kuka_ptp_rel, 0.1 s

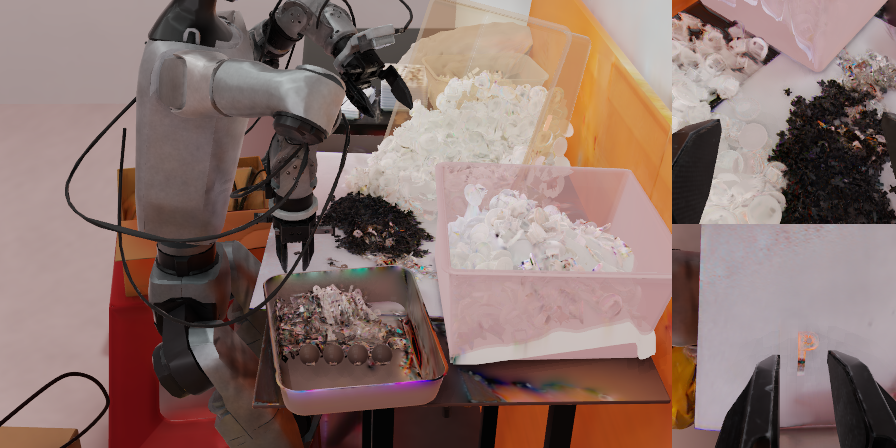R joints -94 -62 115 -53 73 47 -10, 122 -114 32, -2 16 -99, 100 9 -1, 19. L joints -17 62 21 -42 -64 72 -29, 258 119 170, 52 -67 -53, -78 -62 2, 70. Camera 189 -1215 698, -1 88 -48, 100 1 0

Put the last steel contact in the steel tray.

R: PTP_REL {A1 0.50, A2 0.89, A3 0.04, A4 0.80, A5 0.47, A6 0.32, A7 -0.69}
R: GRIP(19.8)
L: GRIP(70.5)
